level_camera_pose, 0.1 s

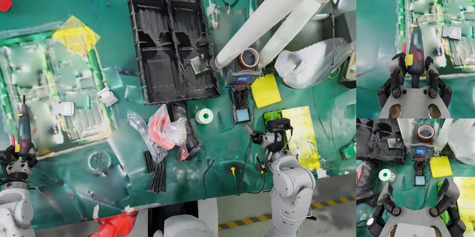R 442 764 10, -12 60 79, 99 -2 16, 120. L -436 895 -90, -16 60 79, 98 1 19, 48. Camera 965, 16 99 2, 99 -16 0
R610691253488560579599498516120 L391724227484560579598501519048

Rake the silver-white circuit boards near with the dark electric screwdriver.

L389727228482555581598501521005
